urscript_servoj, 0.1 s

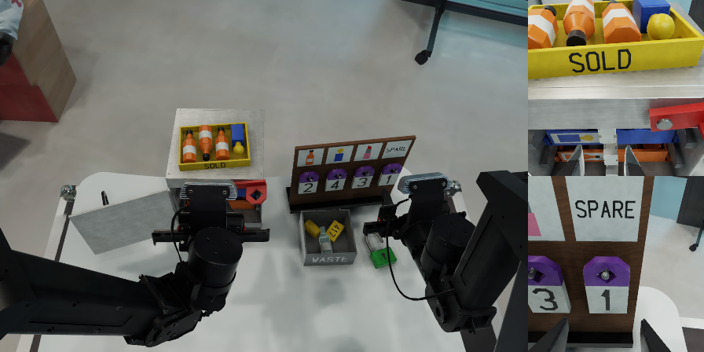R joints 3 115 17 86 -1 0, 392 -273 115, 96 8 -26, 8 -100 0, 45. L joints -54 103 38 43 -49 -16, 348 51 173, 95 -3 -30, -4 -100 0, 26. Camera -28 -5 780, 57 -3 -82, -4 -100 1
servoj([0.0527, 2.0076, 0.3042, 1.4946, -0.0128, -0.0064]) # right
rq_move(123) # right
servoj([-0.9403, 1.7935, 0.6695, 0.7419, -0.8629, -0.2829]) # left
rq_move(181) # left

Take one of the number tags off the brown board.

servoj([0.0540, 2.0524, 0.3556, 1.4872, -0.0113, -0.0068]) # right
